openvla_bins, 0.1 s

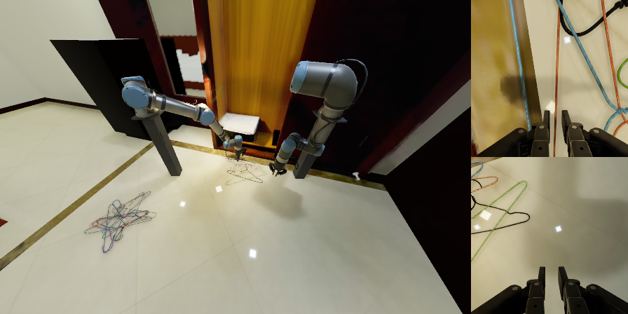R 302 130 1009, -3 66 75, 84 43 -34, 20. L 28 34 1523, 0 73 68, -41 62 -66, 18. Camera 1075, 0 -73 -68

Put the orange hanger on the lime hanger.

128 128 128 128 128 128 58 128 127 127 128 128 128 55
